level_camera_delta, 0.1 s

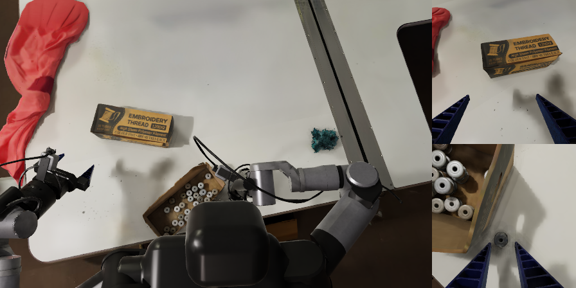R 74 1195 207, -29 94 16, 47 -1 88, 37. L -431 999 248, 27 60 75, 94 1 -35, 103. Camera 1221, 1 96 29, 100 -1 0

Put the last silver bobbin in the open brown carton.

R497511500499500500491
